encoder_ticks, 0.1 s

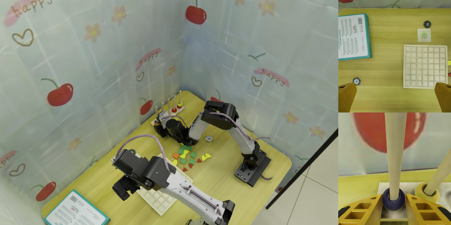R joints 22 126 53 50 29 10, 498 -110 35, 93 -13 -34, -14 -99 1, 26. L joints 12 76 98 -83 7 12, 272 271 320, 49 0 -87, -2 -100 -1, 94. Camera -75 471 1211, 39 -46 -80, -76 -65 0
2299,3483,2648,2622,2373,2167,26,2189,2909,3159,1099,2126,2188,94

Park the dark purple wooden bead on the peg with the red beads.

2298,3455,2655,2590,2369,2165,21,2189,2909,3159,1099,2126,2188,94
